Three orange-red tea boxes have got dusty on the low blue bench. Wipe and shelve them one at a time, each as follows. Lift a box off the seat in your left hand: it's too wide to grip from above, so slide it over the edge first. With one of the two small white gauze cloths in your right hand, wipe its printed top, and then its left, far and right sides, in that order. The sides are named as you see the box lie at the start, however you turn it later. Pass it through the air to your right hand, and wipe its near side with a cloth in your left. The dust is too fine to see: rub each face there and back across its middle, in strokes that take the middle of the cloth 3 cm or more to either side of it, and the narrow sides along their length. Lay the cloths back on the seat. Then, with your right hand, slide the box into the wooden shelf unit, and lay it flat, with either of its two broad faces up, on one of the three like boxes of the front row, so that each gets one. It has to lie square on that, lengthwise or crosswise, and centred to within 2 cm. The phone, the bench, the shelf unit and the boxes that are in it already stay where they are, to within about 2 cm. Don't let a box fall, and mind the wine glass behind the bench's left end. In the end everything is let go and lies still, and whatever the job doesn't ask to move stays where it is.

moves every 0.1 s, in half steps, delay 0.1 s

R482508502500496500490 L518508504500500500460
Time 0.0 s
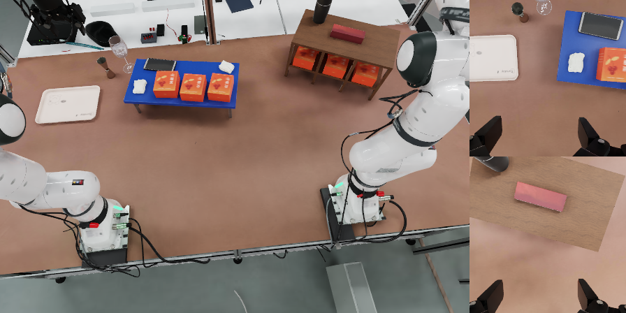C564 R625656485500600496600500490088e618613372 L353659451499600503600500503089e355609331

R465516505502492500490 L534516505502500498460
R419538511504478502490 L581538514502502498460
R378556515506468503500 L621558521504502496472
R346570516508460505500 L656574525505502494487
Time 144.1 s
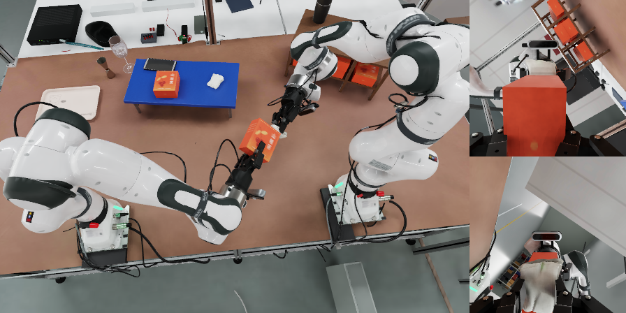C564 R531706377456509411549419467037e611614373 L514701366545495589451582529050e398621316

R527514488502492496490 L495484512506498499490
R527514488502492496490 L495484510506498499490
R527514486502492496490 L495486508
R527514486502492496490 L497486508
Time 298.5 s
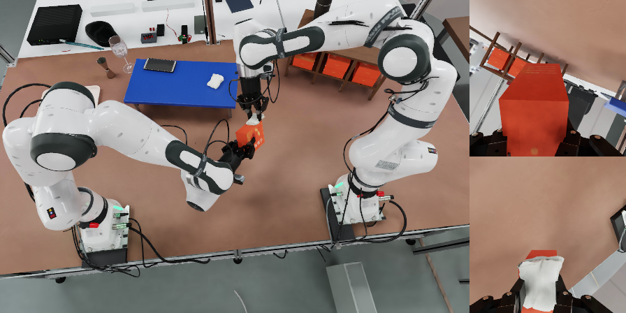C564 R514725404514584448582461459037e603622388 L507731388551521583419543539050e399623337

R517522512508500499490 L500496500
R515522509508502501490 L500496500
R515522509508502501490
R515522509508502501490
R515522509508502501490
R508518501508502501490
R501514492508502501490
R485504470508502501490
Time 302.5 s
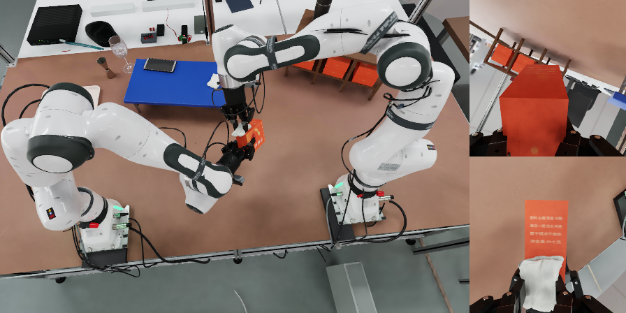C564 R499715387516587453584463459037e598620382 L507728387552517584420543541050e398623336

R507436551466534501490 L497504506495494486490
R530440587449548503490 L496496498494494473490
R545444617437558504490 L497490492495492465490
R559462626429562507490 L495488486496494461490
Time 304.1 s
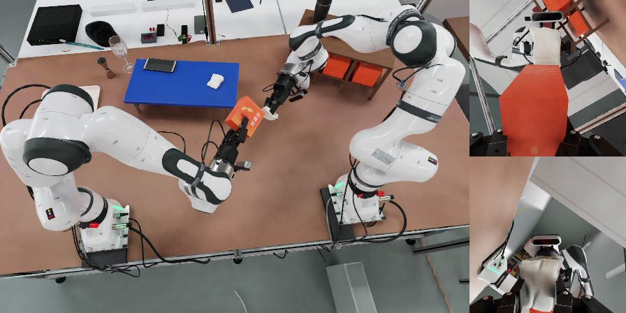C564 R525717405452506412550419467037e628636406 L501706394539486591450580533050e398622334

R483502506502514496490 L514544481492502495490
R482502500502512496490 L514544481492502495490
R485502491502510496490 L514544481492502497490
R485502485502508498490 L514542483492500497490
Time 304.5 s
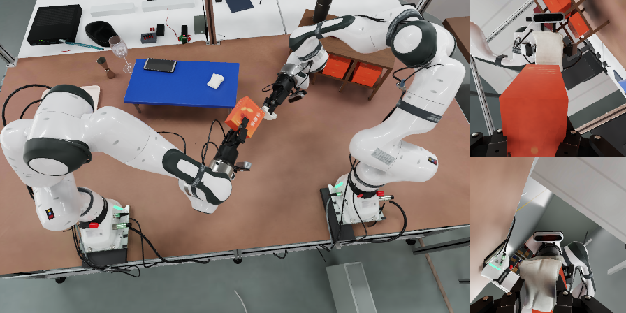C564 R524718405450506414549419467037e628636406 L501707393539487591451581533050e398623334

R484502480504508498490 L511530487
R482502476504508498490e488474475 L509516495
R482502472504508496490 L504504500
R482504472506506497490 L500496504
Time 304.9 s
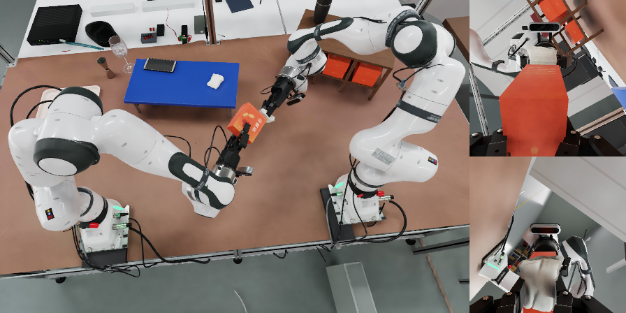C564 R522718402449504414549419468037e628635406 L503712391539489591452582530050e402625335

R482506474507506495490 L498494502
R486504483509506495490 L496494502
R487504485507504495490 L498492504
R487502485507504495490 L498492504
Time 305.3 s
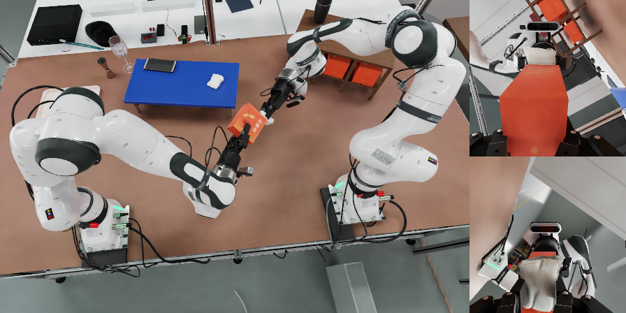C564 R521718400448504414549419467037e627634405 L503712391539490592452583530050e402625335

R487502485506504497490 L498492504
R487502485504504496490 L498492504
R489502485504504496490 L498492504
R489502485504502496490 L500492504
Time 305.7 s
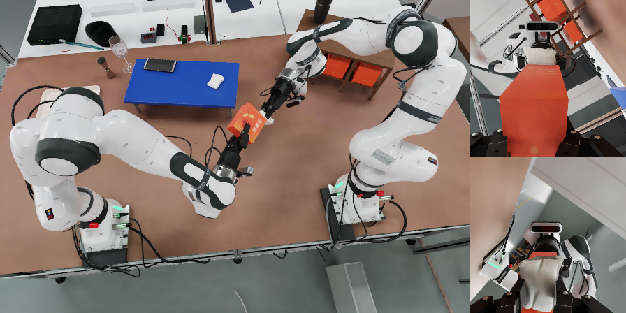C564 R521718400448505415548419466037e627634404 L503712391538490592452583530050e402625335

R491502485 L500490504
R491502485 L500490504
R491502485 L500490504
R491502485 L500490504
R483496490 L500490504
R474490496 L500490504
R453472510 L500490504
R432456524 L500492504
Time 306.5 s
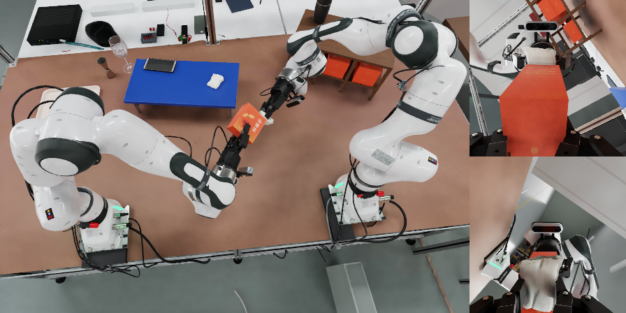C564 R520718401448506415548419465037e626633404 L502712391538489592452583530050e402625335

R410440536 L502494502
R398430543 L504498500
R398428541 L504500498
R404430539 L506502499
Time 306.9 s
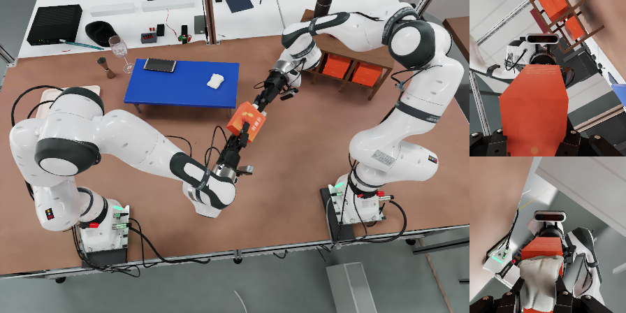C564 R512711406448509415547420463037e623633404 L502711392537488592452583530050e402625335

R425446529494502499490 L506504499498506502490
R444460521492504501490 L506504499498506504490
R462474515490504501490 L506504499498506504490
R471482511490504503490 L506504499498506504490
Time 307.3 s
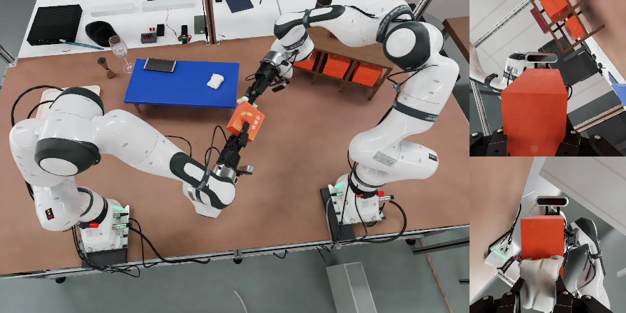C564 R504706409449512415546420461037e619633404 L502711392537488592452583530050e402625335

R475484510490504501490 L506504499498506504490
R475484510490504501490 L506504499498506504490
R475484510490504501490 L506504499498506504490
R477484510490504501490 L506504499498506504490
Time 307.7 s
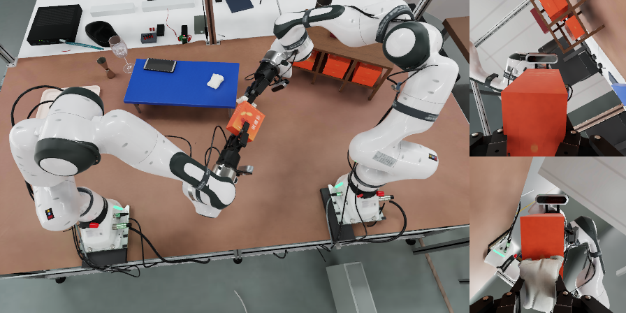C564 R504705409448511415547420462037e619633404 L502711392537488592452583530050e402625335

R477484510490504501490 L506504499498506504490
R477484510492504501490 L506504499498506504490
R471482507494498499490 L506504499498506504490
R467480507496494498490 L506504499498506504490
R465482505500490496490 L506506499498506504490
R470484501503486494490 L506506499498506504490
R480490500500488496490 L506504499498506504490
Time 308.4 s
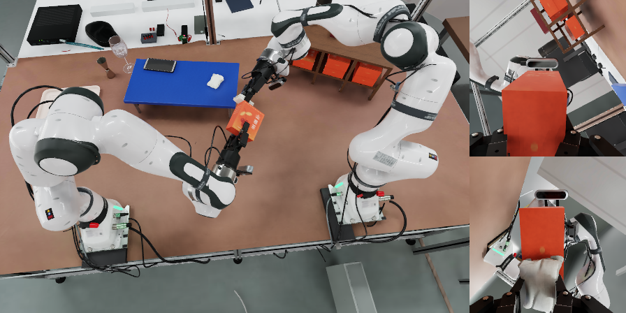C564 R501703410450511414546420462037e618634405 L502711392537488592452583530050e402625335

R488492499498490496490 L508504499
R496496500496492498490 L508504499
R500498500496494498490 L508504499
R502500500496494498490 L508504499
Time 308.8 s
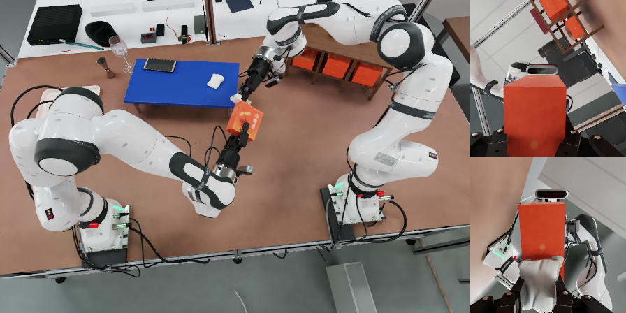C564 R498702410452513413547420462037e616635406 L502711391537488592452583530050e402625335

R502500500496494498490 L508504499
R502500500496494498490 L506502499
R502500500496494498490 L506502499
R504500500498496498490 L506502499
L506502499
L506502499
R504500502 L506500501
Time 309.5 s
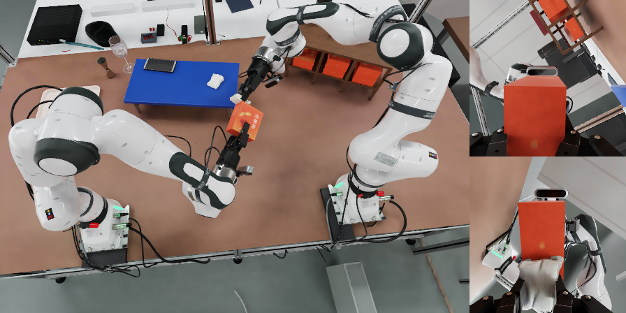C564 R498702409453513413547420463037e616636407 L502711391538489592452583530050e402625335

hold
hold
hold
hold
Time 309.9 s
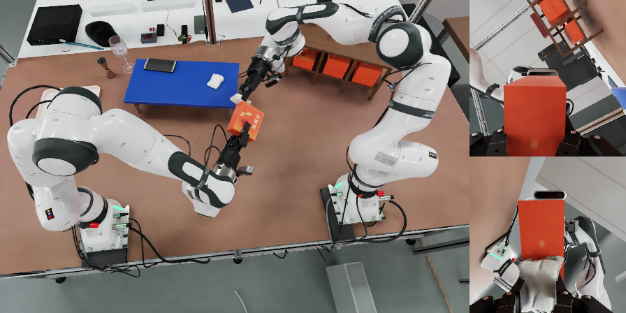C564 R498702410454513412547419464037e616637408 L503711391539489591452583530050e401624335

hold
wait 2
R509508493502496498490
R517514488504492496490
R540532478509484493490
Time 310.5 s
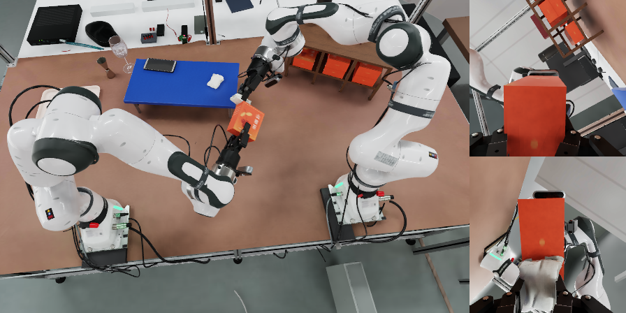C564 R499702410454513412547419464037e616637408 L503711391540490591452582531050e401624335

R561548468511478491490 L496496502
R580562463509482491490 L494494503
R594570460507486493490 L491492507504496498490
R608578460504492496490 L491490511504494498490
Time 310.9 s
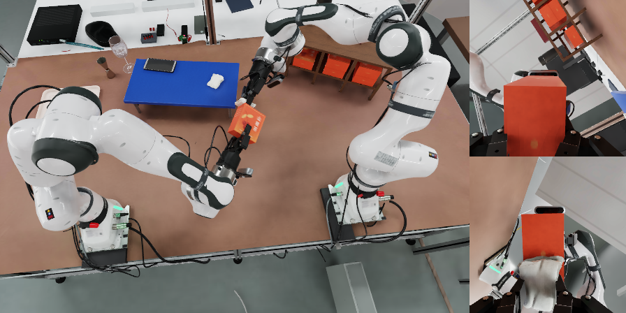C564 R504706407461518409547419464037e616637408 L504712390541491591452582530050e401624334

R621584455504494498490 L491490515504494496490
R612576458 L491488515504494496490
R598564461 L493490513504494496490
R571544466506496497490 L493494511
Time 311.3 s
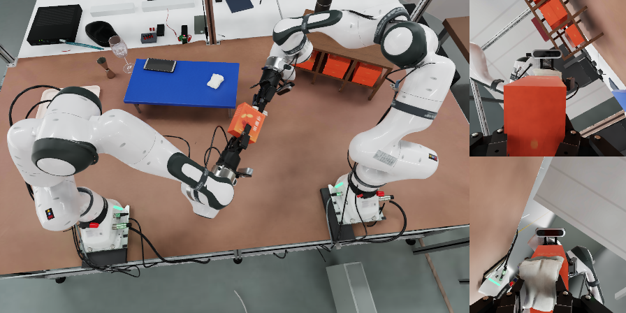C564 R516716405463516409548419466037e620637408 L503712390541490591452582531050e401624334

R551530471508496497490 L495500508
R537522473508496497490 L497504506
R532518475510496497490 L500506504
R532518475508496497490 L500506504
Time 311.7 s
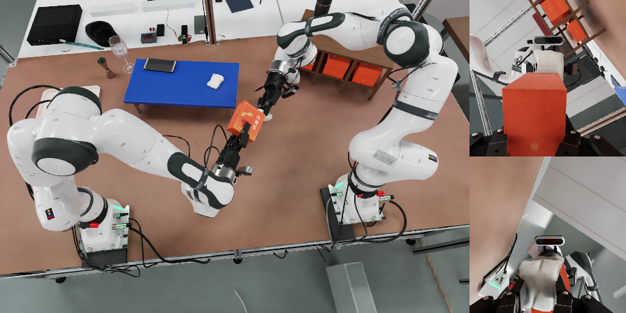C564 R520718404463516409547419467037e622637408 L503710391540488591452582532050e401624335

R532518475508496497490 L500506502
R530518475508496499490 L500508502
R530520475508496499490 L500508502
R530520475508496499490 L500508502
R530518475508496499490 L500508502
R533516487508496499490 L500508502
R538516498508496499490 L500508502
R543510518508496499490 L498510504496498498490
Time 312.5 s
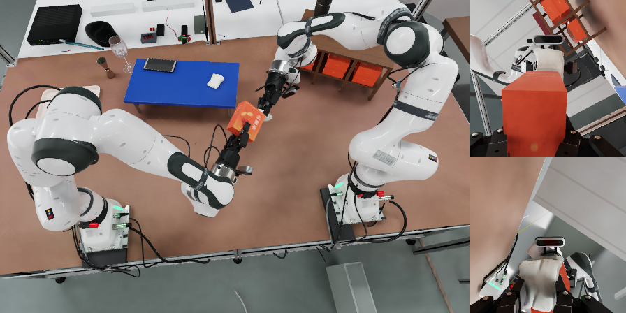C564 R520718404463517408547419466037e622637407 L502710391540488591452582532050e401624335

R545504538510496499490 L498510504494498497490
R519488554524494504490 L481516510484498482490
R492476564537492509490 L467522513475500468490
R458460568555488515490 L444530519463500448490
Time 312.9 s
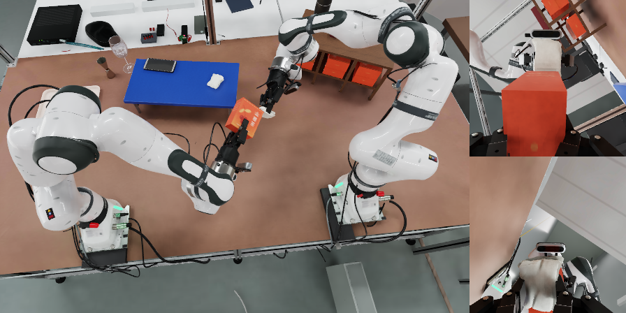C564 R522718409465521409548420463037e622636407 L500710395537487592455584530050e400624336

R435446568569484518490 L424538521452500437490
R416440561579482519490 L412540520446500431490
R409438554585484520490 L406536519444500429490
R406440541587484520490 L404530517447500427490
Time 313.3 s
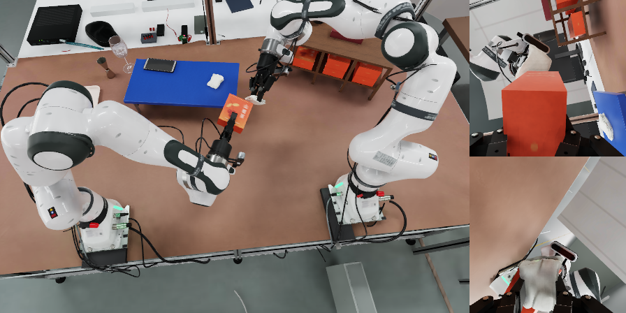C564 R511710418468542415558438447037e617633404 L491714404532494595484598511050e396622337

R409444534587484520490 L402530515447500425490
R410456522585482520490 L402530515447500425490
R408464514585482520490 L404530515447502425490
R403484503585482520490 L408528518447502425490
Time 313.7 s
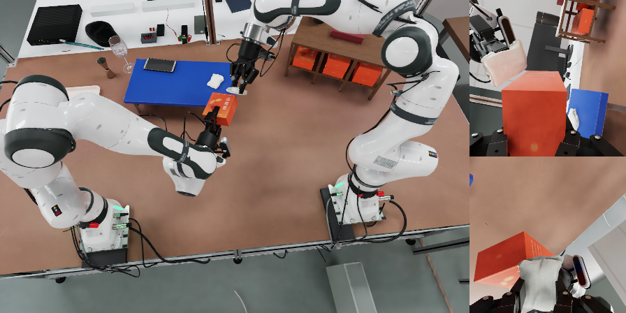C564 R493700420467569435568470434037e609625393 L476717412529506596522597487050e386617336

R398500497583484520490 L410526518449504425490
R396522496583484520490 L412526520449502425490
R394534498583484518490 L412526518449502425490
R395540508581482518490 L416526516451502427490
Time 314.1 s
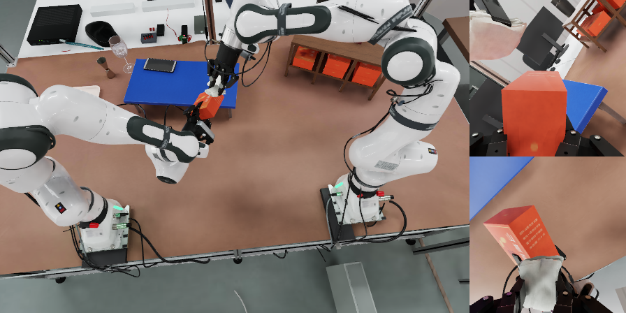C564 R472698417462585463575505434037e602620383 L462721420532518593557575467050e376612333

R394540516577484517490 L418524515452502429490
R421534527561490514490 L437520504461502444490
R443526529543494510490 L456516494470502457490
R475518534526496506490 L484512478480504474490
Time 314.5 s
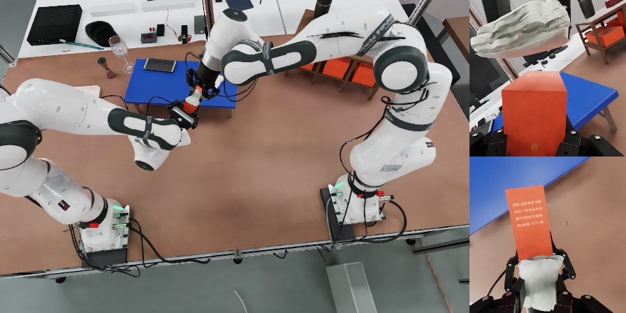C564 R455702414457590491579533448037e595620380 L448723428537524590578545456050e368610331

R492512539514500503490 L503510470487506485490
R500512538510502503490 L511510467491506491490
R501514534508502501490 L513508469491508493490
R498518526506502501490 L513508469492508495490
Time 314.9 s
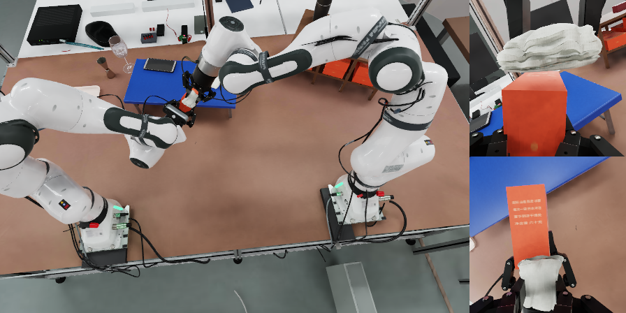C564 R452705415455589496579538452037e592621380 L446723428538525589581537455050e367610330

R494522522506502501490 L511508469492508495490
R490526521506502503490 L509504473494506497490
R488528523506504503490 L508500479
R488528523 L507498485
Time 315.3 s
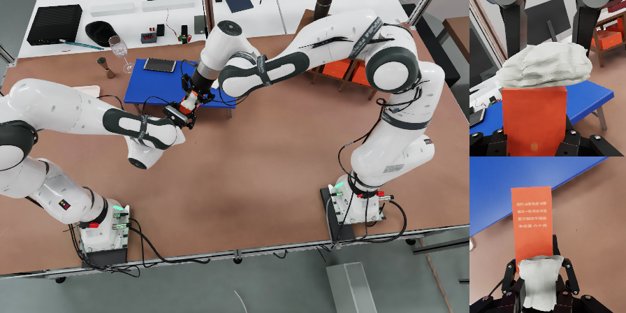C564 R450708414455589496579538452037e591622381 L447725426540528587581535452050e366610330

R490528525 L505496490
R494518526 L502500496
R497510530 L506496501
R501506532 L508492505
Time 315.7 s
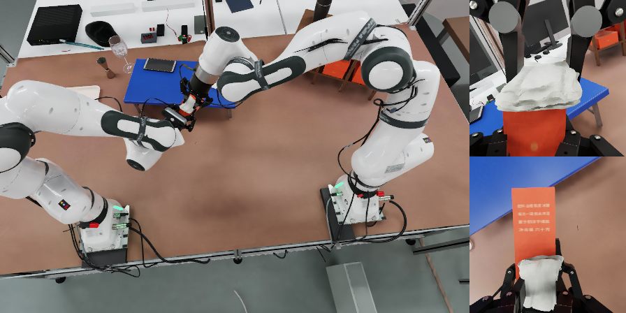C564 R448711413455589497579538452037e589624383 L446726424541529587580534451050e366610329

R503506532 L510490505
R503506532 L510490505
R503506532 L510492505
R503506528 L510492505
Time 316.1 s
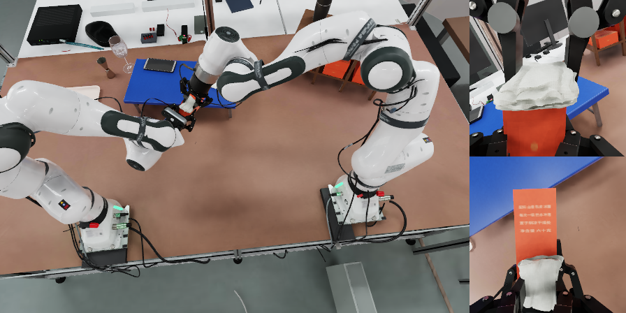C564 R448711414455589497579538452037e589624383 L446725424541529587580534451050e366610328

R504506526 L510492505
R504508524 L510492503
R504508524 L510494503
R504508522 L510494501
R504508522 L510494501
R509510533 L510494501
R512514543 L510494501
R526522571 L510494501
R539530596 L510494501
R555542622 L510496499
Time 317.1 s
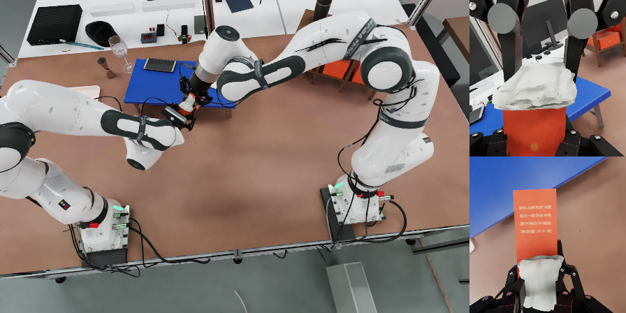C564 R448710415454589498578539451037e589624383 L446725425541528587581534451050e366610329

R568552635 L510498497
R566554617 L509498495
R558550594 L506498497
R541542558 L506498499
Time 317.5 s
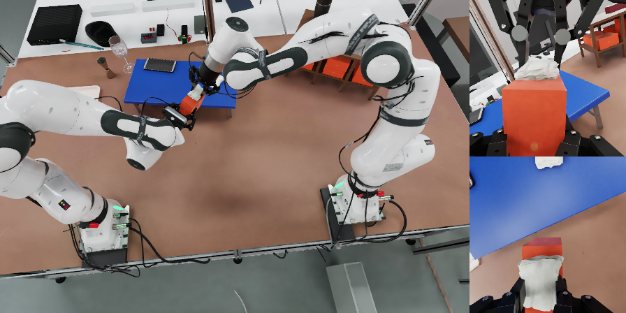C564 R455714432454589500577540450037e592625388 L447725424541528587580534451050e366610329

R529532533
R518522518
R515516511 L497500506
R515514511 L497500506
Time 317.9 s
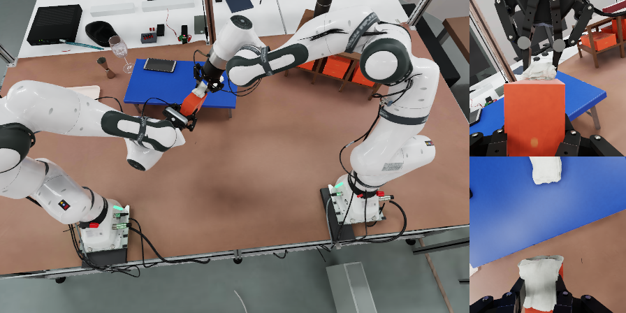C564 R458717436454589500577540450037e593627390 L448724424542528586580534450050e366610328

R515514509 L495500506
R515514509 L495500506
R515514509 L495500506
R515514509 L495500506
R515514509 L495500506
R517520512496492502490 L496500504
R519528512489490505490 L496500504
R521534514481488508490 L496502504
R521540514475486510490 L496502504
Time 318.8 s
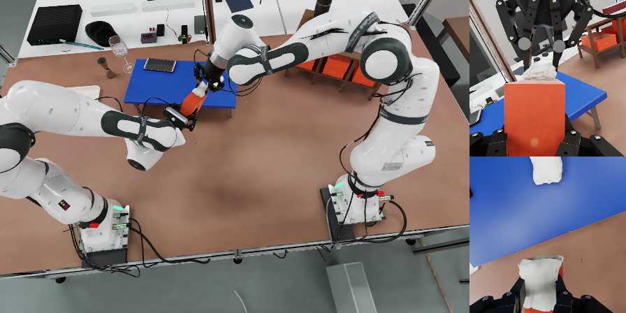C564 R458717437453588498577540451037e594627392 L448724424542528586580534450050e366610328

R519536512479488508490 L496502504
R518532506486490505490 L498502504
R516524497490492501490
R515520491494492499490
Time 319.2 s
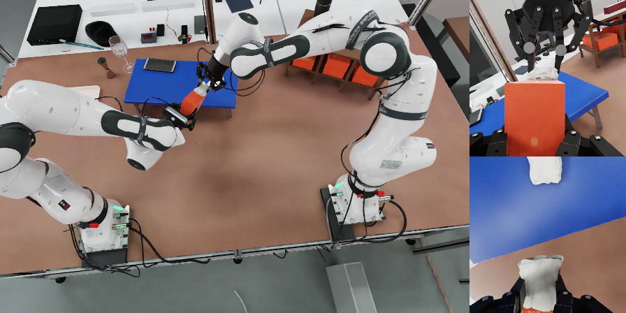C564 R459720440449585490577540450037e596631397 L447725424541528587580534451050e366610329

R517516492496494498490
R517514492496494498490
R517516492496494498490
R517516490496494498490
R517516490496494498490
R517516490496494498490
R514512479496492498490
R511508469494492497490
R501498442494492497490
R494488413494492497490
R482476386494492497490
R478470367494494497490
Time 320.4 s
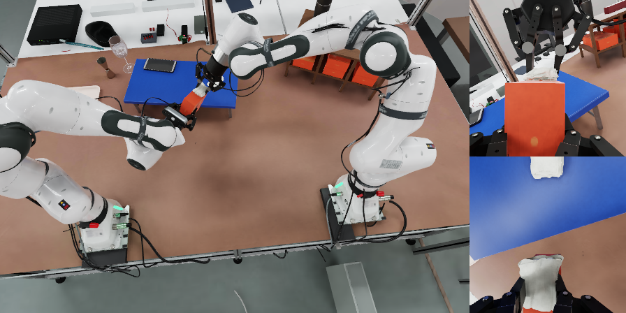C564 R457719437448585488577540450037e596631397 L447725424541528587580534451050e366610329

R477470361496496496490
R479472361497498494490
R483478376499498494490
R488486388
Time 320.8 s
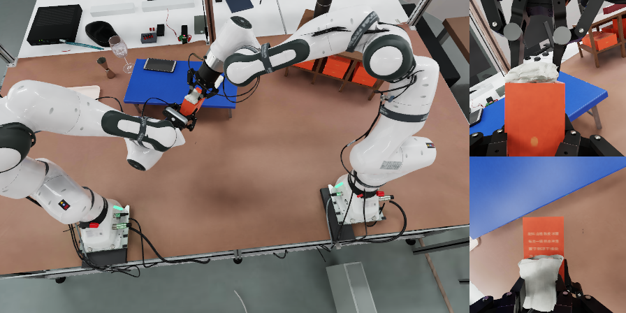C564 R451712422448584487577540451037e594628392 L448725424542528587580534451050e366610329

R500488414
R512490437
R528478475499500492490
R542466506501500488490 L496504502
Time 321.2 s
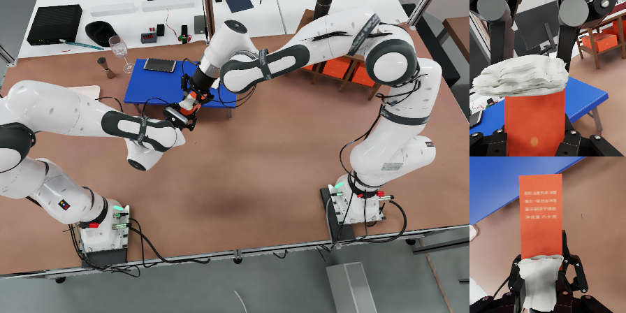C564 R448707413448584487578540451037e593625387 L448724424542526587580535451050e366610329

R546466563507504472490 L496506500
R544466613512506461490 L492512495
R535470662521508452490 L497514488496498502490
R519472687523510450490 L506510480494496501490
